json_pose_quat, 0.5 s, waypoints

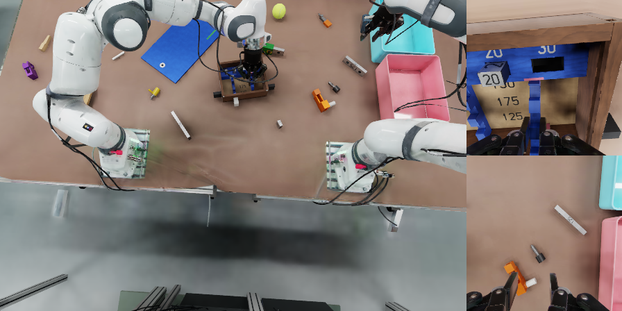R 398 -465 290, 0 1 -100, 0 -100 -1, 38. L 327 -50 51, -40 -5 -91, 13 -99 0, 12. Camera -246 9 1035, 22 1 -98, 6 -100 0
{"right": {"position": [0.398, -0.465, 0.290], "rotation": [0.004, -1.000, 0.000, 0.001], "gripper": 0.038}, "left": {"position": [0.327, -0.050, 0.051], "rotation": [0.012, 0.976, 0.067, -0.207], "gripper": 0.012}}

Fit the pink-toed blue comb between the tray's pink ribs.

{"left": {"position": [0.331, -0.055, 0.049], "rotation": [0.020, 0.976, 0.104, -0.190], "gripper": 0.000}}
